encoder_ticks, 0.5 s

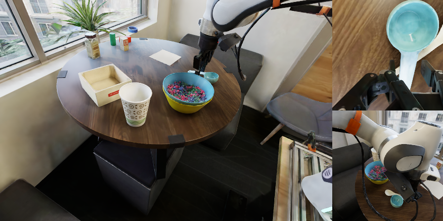R joints -7 15 -7 -110 3 126 -10, 595 -144 25, 0 0 -100, 11 99 0, 44. Camera 418 512 397, 31 -65 -69, -85 -52 11
1971,2221,1965,796,2079,3481,1938,44

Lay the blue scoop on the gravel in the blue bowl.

1975,2218,1959,794,2079,3480,1938,44
